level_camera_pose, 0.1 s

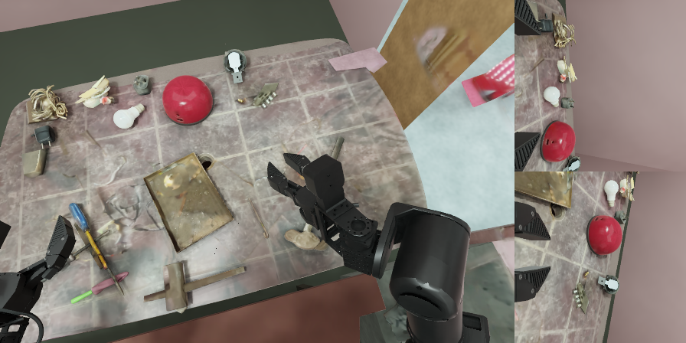R 50 567 222, -43 57 70, 85 0 53, 34. L -423 529 107, -8 26 96, 100 -2 8, 108. Camera 774, 0 94 34, 100 0 0
R512642305457557570585500553034 L394632277492526596600498508108

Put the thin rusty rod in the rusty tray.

R512654296469580551588503548033
